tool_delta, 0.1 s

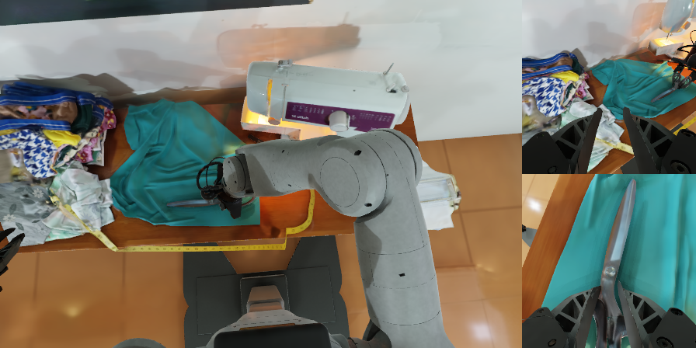R -123 908 149, -37 92 -10, -31 -2 95, 26. L -507 664 38, 36 58 73, 90 -1 -43, 29. Camera 929, 0 97 24, 100 0 0

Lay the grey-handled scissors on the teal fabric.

R498500500500500501513 L500500500500500500499
